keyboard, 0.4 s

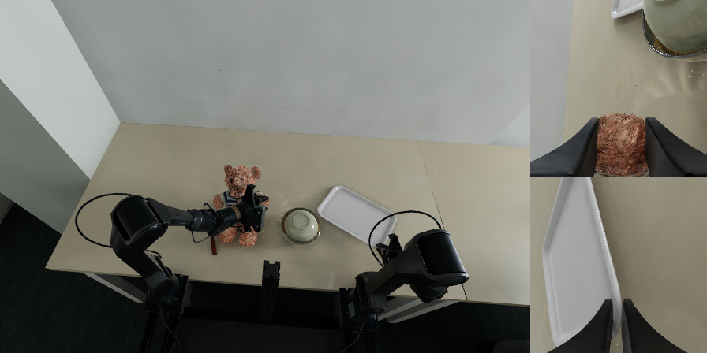R 409 907 338, -17 65 74, 16 76 -63, 6. L 9 837 469, 67 48 57, -8 81 -59, 31. Camera 961, 1 82 57, 100 -1 0

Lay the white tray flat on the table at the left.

R> a3 r11 w7 i2 e3 j1 x6 L> x31
